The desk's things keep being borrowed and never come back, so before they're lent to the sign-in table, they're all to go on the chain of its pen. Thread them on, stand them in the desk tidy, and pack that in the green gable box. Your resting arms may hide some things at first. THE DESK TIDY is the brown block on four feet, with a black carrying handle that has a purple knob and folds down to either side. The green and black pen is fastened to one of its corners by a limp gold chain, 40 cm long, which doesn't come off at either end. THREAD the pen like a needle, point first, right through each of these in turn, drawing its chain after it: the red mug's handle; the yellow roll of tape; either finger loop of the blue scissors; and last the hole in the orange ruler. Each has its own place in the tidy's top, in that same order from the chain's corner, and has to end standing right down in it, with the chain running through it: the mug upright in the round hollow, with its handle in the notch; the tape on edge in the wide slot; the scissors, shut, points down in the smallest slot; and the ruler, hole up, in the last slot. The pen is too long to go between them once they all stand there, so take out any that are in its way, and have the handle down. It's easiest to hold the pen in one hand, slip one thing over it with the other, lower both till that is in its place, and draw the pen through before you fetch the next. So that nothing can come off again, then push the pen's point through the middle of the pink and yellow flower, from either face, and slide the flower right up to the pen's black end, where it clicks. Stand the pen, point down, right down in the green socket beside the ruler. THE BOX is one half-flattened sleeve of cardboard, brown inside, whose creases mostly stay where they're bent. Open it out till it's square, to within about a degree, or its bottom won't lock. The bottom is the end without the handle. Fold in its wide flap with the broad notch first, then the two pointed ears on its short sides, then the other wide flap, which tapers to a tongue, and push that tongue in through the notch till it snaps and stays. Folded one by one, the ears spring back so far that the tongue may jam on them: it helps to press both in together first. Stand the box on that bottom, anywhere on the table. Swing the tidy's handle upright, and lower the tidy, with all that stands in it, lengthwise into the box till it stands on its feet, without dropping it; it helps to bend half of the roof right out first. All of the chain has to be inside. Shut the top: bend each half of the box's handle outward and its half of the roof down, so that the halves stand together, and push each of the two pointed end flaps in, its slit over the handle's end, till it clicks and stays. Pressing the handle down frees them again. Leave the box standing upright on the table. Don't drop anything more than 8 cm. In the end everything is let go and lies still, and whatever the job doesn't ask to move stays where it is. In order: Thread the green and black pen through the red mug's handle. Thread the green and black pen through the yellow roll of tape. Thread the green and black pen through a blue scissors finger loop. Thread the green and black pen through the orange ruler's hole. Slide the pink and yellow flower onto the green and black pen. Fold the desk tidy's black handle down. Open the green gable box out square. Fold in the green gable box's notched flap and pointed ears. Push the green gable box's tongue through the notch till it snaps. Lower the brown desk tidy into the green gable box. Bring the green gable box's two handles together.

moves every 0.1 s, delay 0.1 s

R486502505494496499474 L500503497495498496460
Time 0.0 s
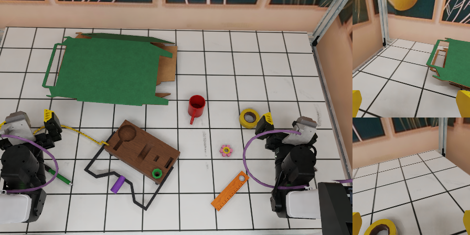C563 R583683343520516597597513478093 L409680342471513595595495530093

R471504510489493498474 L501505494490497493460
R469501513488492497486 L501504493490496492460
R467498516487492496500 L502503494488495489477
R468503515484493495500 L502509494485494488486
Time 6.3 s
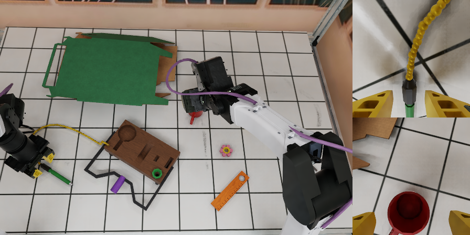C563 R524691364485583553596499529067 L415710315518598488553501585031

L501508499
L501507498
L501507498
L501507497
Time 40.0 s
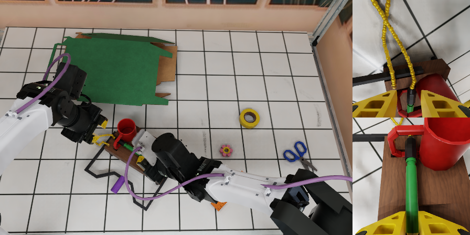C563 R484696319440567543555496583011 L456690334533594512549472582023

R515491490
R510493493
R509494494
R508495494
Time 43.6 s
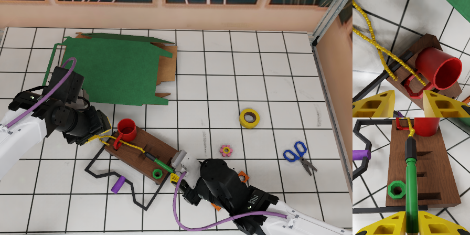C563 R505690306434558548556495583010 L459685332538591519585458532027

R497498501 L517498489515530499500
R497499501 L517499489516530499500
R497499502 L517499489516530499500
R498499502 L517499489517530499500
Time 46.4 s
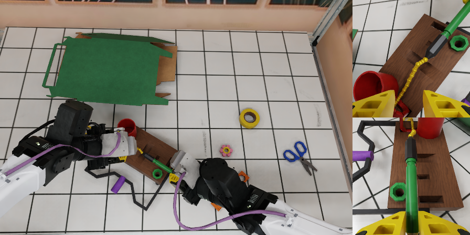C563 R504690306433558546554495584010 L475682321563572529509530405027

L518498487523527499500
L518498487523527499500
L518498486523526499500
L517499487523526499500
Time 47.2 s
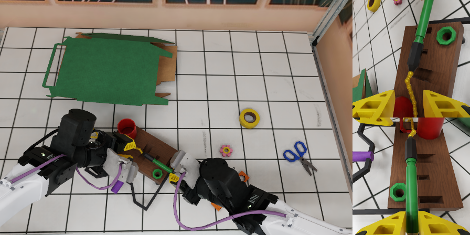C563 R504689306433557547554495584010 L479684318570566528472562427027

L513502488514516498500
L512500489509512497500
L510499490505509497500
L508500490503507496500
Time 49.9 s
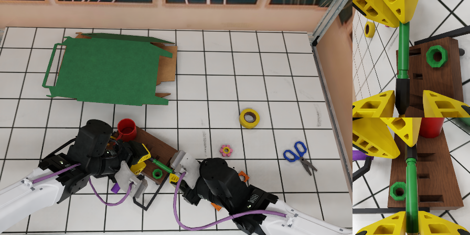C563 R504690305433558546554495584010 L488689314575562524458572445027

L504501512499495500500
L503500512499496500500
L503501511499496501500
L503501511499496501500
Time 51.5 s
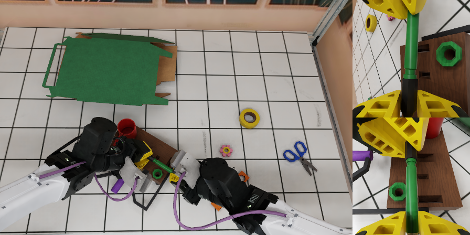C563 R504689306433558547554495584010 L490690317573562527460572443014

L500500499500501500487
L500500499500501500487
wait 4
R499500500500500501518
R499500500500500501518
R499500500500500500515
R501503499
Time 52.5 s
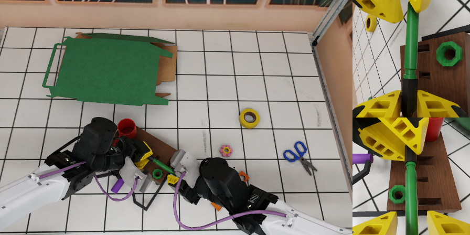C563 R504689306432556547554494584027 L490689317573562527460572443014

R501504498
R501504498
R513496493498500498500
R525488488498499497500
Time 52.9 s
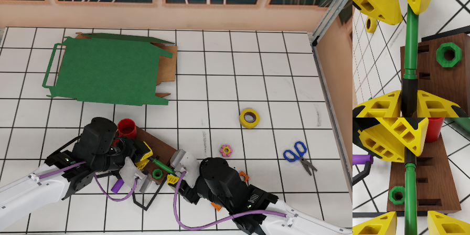C563 R504688306432556547554494584027 L490689317573562527460572443014

R524490488498499496500
R528504499494497488500 L497498502500498502490
R530523509489494478500 L494496503501496504490
R535528517487493472500 L488493506502493507490
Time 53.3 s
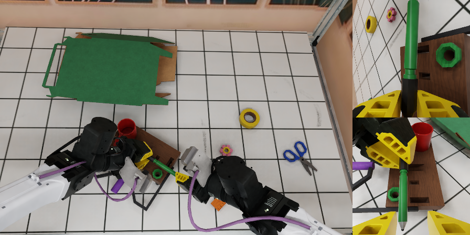C563 R510681307432555550555493583027 L490689317573563527460572443014

R535528514486489471500 L482490508504490510490
R535529509485487471500 L475483511506486513490
R537530507484487471500 L470478514508483516490
R538529505484487471500 L466477515508481518490
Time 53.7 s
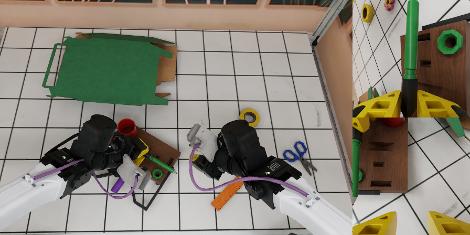C563 R519683319447572544551487585027 L486687319566567533458569441014

R538527505483487472500 L463480514508480520490
R539526505483487472500 L461483513507480521490
R541526505483488471500 L459483513507479522490
R543526504483489470500 L458481513507478522490
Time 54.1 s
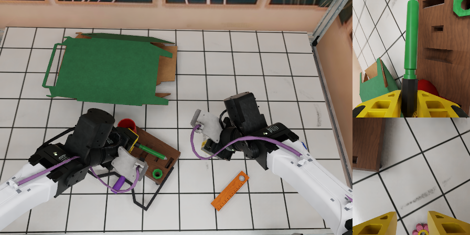C563 R528686329461586533541484590027 L479680324548574547456567440014

R545526503482490469500 L458479513507478521490
R546524503482490469500 L467483508506482515490
R547523503481490469500 L475488504505487510490
R548522502481491469500 L483493500503491506490
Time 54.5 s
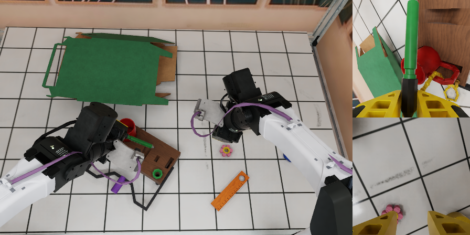C563 R537689338481595525531482593027 L471676328528578556454562437014

R549522501480491469500 L488492500503493503490
R550521500479491469500 L491491501504494501490
R550520500478492469500 L493490501504494501490
R540517490481493476500 L494491501504495500490
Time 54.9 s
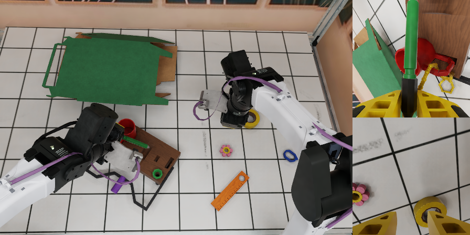C563 R547692349503598518521482596027 L469676328523579557454561435014

R537515487481494477500 L496494501502497500490
R536514485480494478500 L497497501
R534513491481494478500
R530514485482496482500
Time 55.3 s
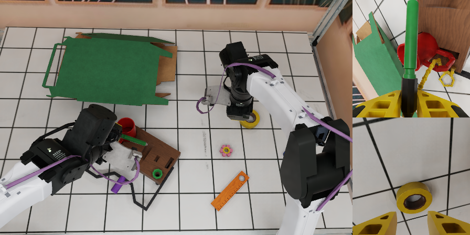C563 R554693354518597513515484598027 L468674328521577560455562435014

R529513480482496483500
R527511480482496485500
R525511483483497485500
R524512482483497486500
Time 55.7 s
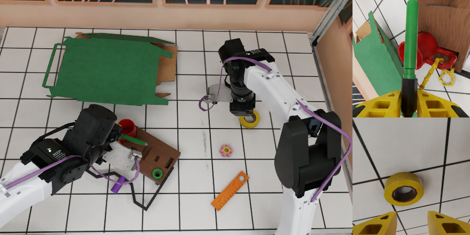C563 R558694357527596511511486598027 L467674328521577560456562435014

R523512480482497486500
R523512480482497487500
R522511481483497487500
R522511479483498488500
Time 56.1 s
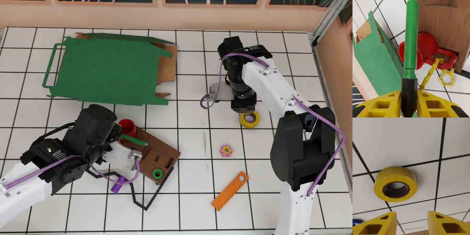C563 R561695360533594509509487599027 L467674328521577560456562435014

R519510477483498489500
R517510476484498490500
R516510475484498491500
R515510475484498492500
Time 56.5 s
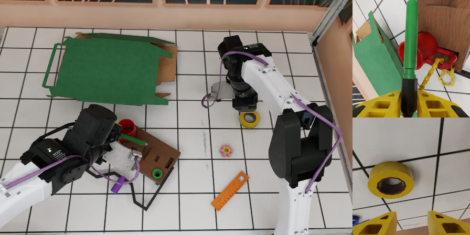C563 R562695360536593509508488599027 L467674328521577560456562435014

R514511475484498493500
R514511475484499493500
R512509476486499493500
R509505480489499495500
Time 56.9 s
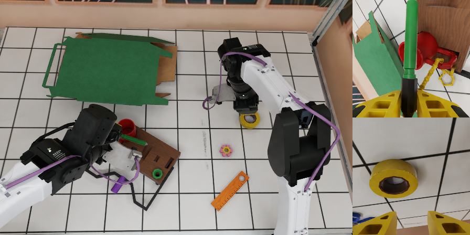C563 R564696359539592505507491599027 L468674328521577560456562435014

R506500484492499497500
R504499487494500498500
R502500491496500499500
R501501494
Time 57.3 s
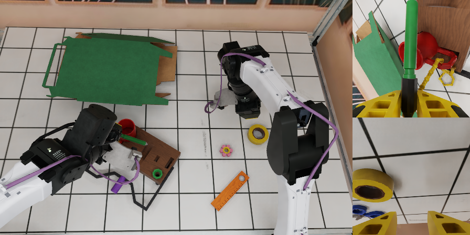C563 R566697355542591498506499600027 L468674328521577560456562435014

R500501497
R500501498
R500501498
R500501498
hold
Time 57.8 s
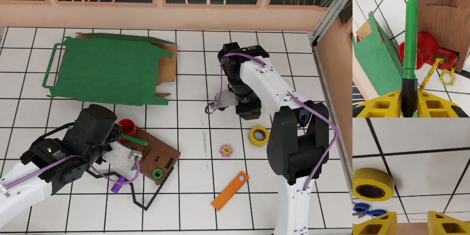C563 R566697354543590497506501600027 L468674328521577560456562435014

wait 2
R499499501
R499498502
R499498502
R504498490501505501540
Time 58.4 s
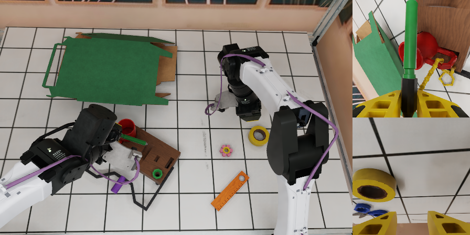C563 R566698354543590496506502600027 L468674328521577560456562435014

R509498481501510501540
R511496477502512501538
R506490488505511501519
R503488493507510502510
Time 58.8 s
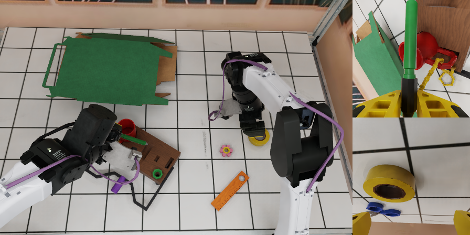C563 R570700347544589489512507599080 L468674328521577560456562435014

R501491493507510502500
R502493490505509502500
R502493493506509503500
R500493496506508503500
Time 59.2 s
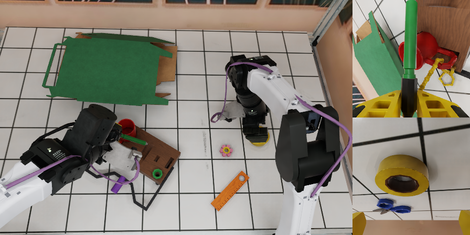C563 R571699343544589487518506598085 L468674328521577560456562435014

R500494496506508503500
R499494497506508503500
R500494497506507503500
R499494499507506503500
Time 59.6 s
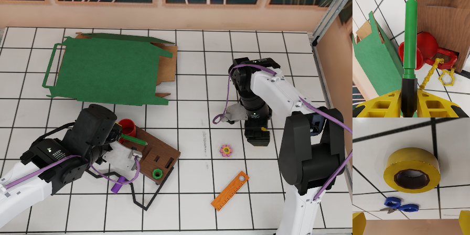C563 R573698340544589484523506597085 L468674328521577560456562435014

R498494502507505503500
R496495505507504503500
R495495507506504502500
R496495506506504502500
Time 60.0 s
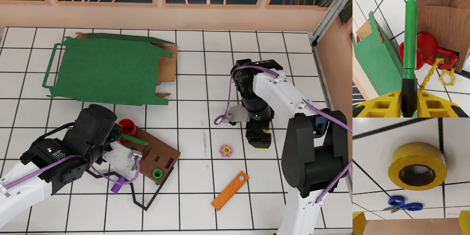C563 R573698338543589484525505597085 L468674328521577560456562435014

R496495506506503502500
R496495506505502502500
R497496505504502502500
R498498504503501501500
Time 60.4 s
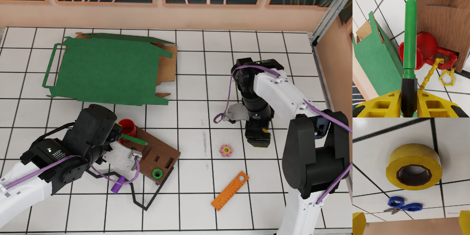C563 R573697339542590486527502596085 L468674328521577560456562435014

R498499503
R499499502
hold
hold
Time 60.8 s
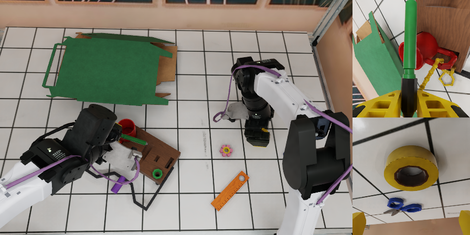C563 R573697340541590487528501596085 L468674328521577560456562435014

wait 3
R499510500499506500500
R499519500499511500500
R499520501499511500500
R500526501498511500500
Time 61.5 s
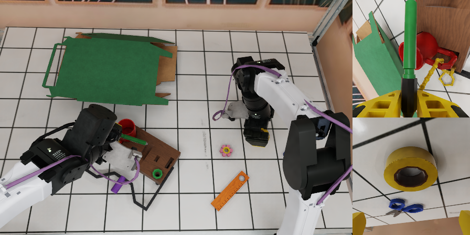C563 R572697340540591487533499594085 L468674328521577560456562435014

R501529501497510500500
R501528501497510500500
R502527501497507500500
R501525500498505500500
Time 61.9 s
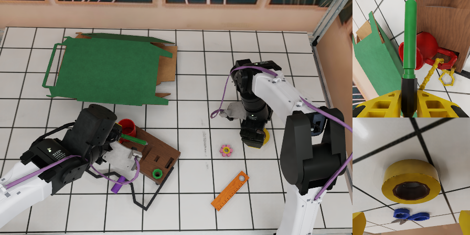C563 R572701340539591484540499592085 L468674328521577560456562435014

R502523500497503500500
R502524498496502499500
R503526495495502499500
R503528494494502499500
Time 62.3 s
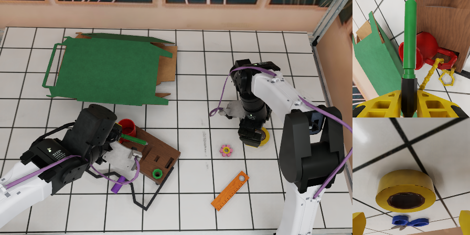C563 R571704342538592486543496590085 L468674328521577560456562435014

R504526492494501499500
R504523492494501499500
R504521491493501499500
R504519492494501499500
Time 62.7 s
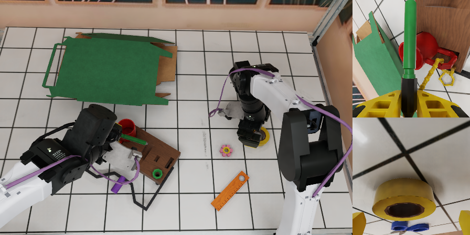C563 R571706342538592486543496590085 L468674328521577560456562435014

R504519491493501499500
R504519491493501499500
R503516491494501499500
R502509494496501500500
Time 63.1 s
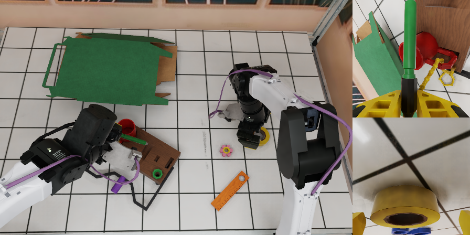C563 R572709341538591483544499590085 L468674328521577560456562435014

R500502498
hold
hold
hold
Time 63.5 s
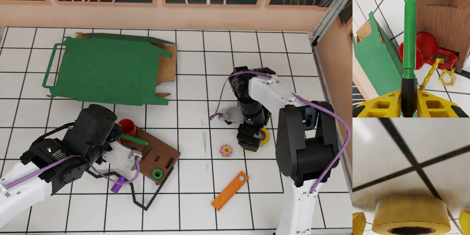C563 R572711340538590481544501590085 L468674328521577560456562435014

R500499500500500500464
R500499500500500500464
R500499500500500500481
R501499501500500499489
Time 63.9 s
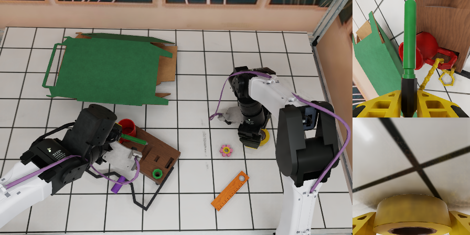C563 R572711340538591481544501590061 L468674328521577560456562435014

R501499501500500499489
R500499501500499499489
R500485501
R501470500
R487462497504500506490
R474456493507500513490
R462456488511501519490
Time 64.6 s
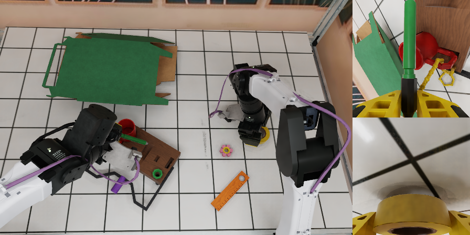C563 R571708341536592481545501589061 L468674328521577560456562435014

R455459485513501522490
R449468482513500524490
R446475487514500525490
R446479492516500526490
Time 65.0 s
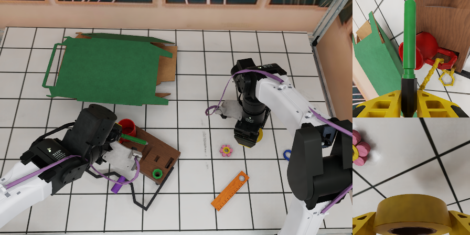C563 R561698336518598490547500588061 L468674328521577560456562435014

R445478496518501527490
R444476498519501528490
R442475500520501529490
R441475501521501529490
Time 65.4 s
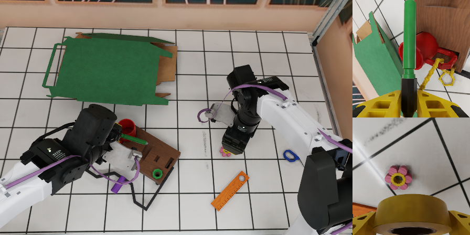C563 R548694331497600501548501588061 L468674328521577560456562435014

R441474502521501530490
R440473503521501530490
R440471505522501531490
R439470505523501531490
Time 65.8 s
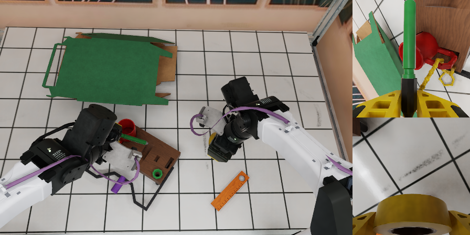C563 R536692327478597511550501587061 L468674328521577560456562435014

R439468506523501532490
R439466507524501532490
R440463509524501533490
R446462510523500530490
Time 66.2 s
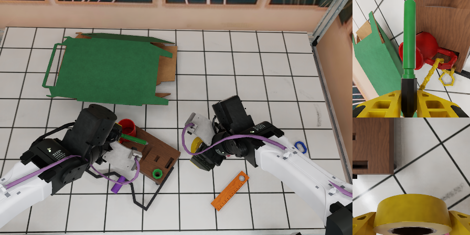C563 R521692323457587525552502585061 L468674328521577560456562435014

R453460512521500527490
R458459513521500525490
R460459511520499524490
R462460509520499523490
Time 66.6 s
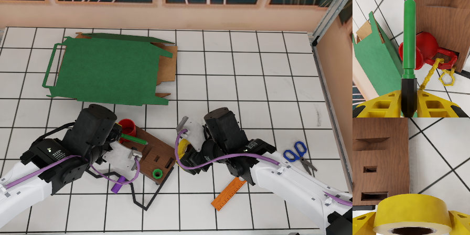C563 R513692323447578533554502584061 L468674328521577560456562435014

R462459508520499523490
R463459508520499523490
R464459508520500523490
R465459509520500523490
